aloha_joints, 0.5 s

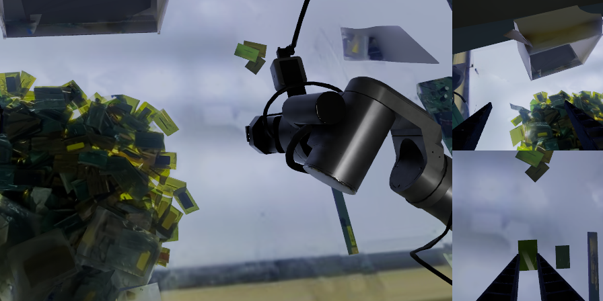R joints -41 -31 44 -101 -27 87 -38, 408 -122 38, 39 0 -92, 7 -100 3, 24. L joints -4 29 24 -127 47 73 103, 445 320 227, 81 -21 -55, -27 -96 -3, 103. Camera 159 193 847, 26 -27 -93, -15 -96 24
[-0.064, 0.510, 0.427, -2.215, 0.827, 1.275, 1.793, 1.00, -0.709, -0.544, 0.767, -1.770, -0.464, 1.519, -0.663, 0.24]

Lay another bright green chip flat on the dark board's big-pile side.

[-0.064, 0.510, 0.427, -2.215, 0.827, 1.275, 1.793, 1.00, -0.651, -0.546, 0.780, -1.759, -0.447, 1.450, -0.654, 0.37]
